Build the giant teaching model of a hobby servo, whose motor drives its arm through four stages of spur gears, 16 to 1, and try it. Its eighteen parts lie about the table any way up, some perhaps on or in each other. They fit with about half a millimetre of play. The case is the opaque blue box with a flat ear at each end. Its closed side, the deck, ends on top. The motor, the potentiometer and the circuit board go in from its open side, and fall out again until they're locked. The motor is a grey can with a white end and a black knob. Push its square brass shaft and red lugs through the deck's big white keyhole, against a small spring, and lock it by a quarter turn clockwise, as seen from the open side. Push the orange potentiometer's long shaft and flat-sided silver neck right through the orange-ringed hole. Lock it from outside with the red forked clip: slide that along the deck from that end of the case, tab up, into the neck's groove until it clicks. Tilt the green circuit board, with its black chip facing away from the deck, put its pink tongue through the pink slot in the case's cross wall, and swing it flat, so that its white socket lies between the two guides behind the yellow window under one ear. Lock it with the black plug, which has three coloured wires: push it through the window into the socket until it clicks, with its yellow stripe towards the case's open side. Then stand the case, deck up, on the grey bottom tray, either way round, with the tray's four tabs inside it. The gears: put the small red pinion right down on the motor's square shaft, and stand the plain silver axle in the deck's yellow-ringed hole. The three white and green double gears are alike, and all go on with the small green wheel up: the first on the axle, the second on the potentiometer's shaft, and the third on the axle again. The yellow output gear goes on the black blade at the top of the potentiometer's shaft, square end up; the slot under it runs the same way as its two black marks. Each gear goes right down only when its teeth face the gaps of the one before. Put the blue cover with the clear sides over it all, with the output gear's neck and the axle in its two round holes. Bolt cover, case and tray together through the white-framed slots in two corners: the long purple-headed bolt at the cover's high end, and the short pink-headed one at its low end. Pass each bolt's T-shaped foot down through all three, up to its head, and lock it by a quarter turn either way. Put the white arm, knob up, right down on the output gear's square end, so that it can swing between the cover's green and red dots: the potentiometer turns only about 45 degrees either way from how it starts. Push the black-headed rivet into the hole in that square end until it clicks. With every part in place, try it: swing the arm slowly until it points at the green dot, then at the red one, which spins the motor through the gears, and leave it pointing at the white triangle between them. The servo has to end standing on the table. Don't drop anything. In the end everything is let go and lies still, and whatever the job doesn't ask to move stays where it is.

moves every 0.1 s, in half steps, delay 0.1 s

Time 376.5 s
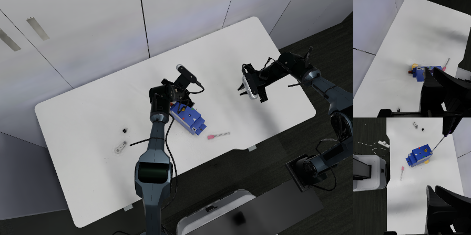C575 R564742345453588492460488591015 L512749348535586537574498433014

L495506506
L495506506
L497504505
L498502504
hold
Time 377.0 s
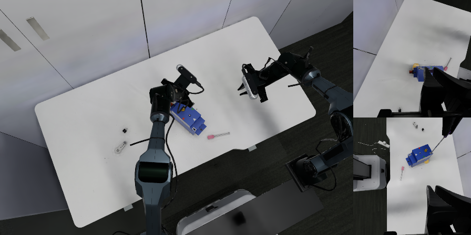C575 R564742345453588492460488591015 L511750348534586537574500433014

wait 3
L500504500
L499508497
L495510496
L492512494498498499490
L493506497
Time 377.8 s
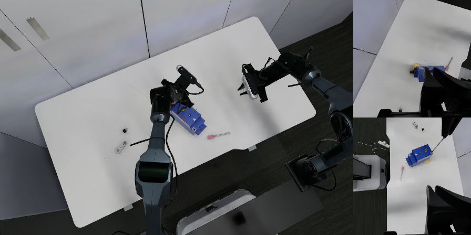C575 R564742345453588492460488591015 L511752348533587537574501432014

L494502499
L499502497
L504502497
L505502498
L505502498
